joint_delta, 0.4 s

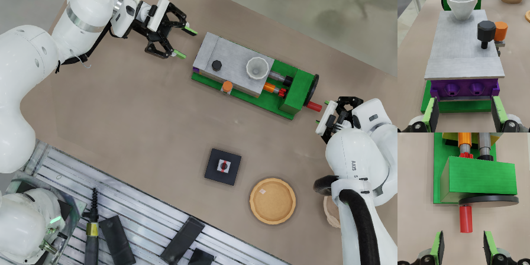R joints 43 5 -29 -125 49 143 -118, 585 -197 117, 24 51 -83, 95 5 30, 48. L joints 6 21 -6 -113 -71 111 130, 599 201 96, 3 -90 -43, -100 -4 1, 64. Camera 275 16 1325, 10 5 -99, 44 -90 0

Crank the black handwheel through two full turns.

R499545512522542509477499 L500500500500500500500501
